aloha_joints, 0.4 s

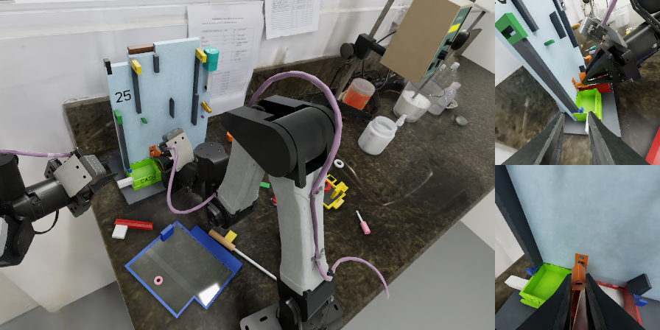R joints 14 120 31 74 -12 -5, 423 -88 71, 87 43 -25, 45 -89 3, 14. L joints -11 113 36 58 49 38, 384 30 108, 48 -85 -21, -84 -37 -40, 26. Camera -34 6 597, 54 -41 -74, -41 -89 20
[-0.186, 1.971, 0.635, 1.007, 0.850, 0.671, 0.29, 0.246, 2.095, 0.535, 1.297, -0.206, -0.086, 0.15]

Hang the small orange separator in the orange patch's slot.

[-0.186, 1.971, 0.635, 1.007, 0.850, 0.671, 0.29, 0.232, 2.098, 0.542, 1.296, -0.220, -0.088, 0.00]
